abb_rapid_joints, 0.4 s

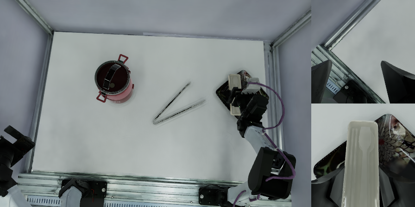R joints -12 112 52 29 -14 -6, 483 -365 47, 87 7 -49, 7 -100 -3, 55. L joints 46 61 72 -62 1 0, 171 487 256, 45 45 -77, 72 -70 1, 89. Camera 197 -1 1009, 21 1 -98, 6 -100 0
T_ROB_R: MoveAbsJ [-11.9,112.3,52.2,29.1,-13.8,-6.4], vmax, fine, tool0;
T_ROB_R: g_MoveTo 54.8;
T_ROB_L: MoveAbsJ [46.1,61.1,72.2,-62.4,0.8,0.4], vmax, fine, tool0;
T_ROB_L: g_MoveTo 88.9;

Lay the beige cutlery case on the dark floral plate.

T_ROB_R: MoveAbsJ [-15.0,112.9,49.6,37.8,-9.5,-4.6], vmax, fine, tool0;
T_ROB_R: g_MoveTo 14.5;
T_ROB_L: g_MoveTo 90.1;
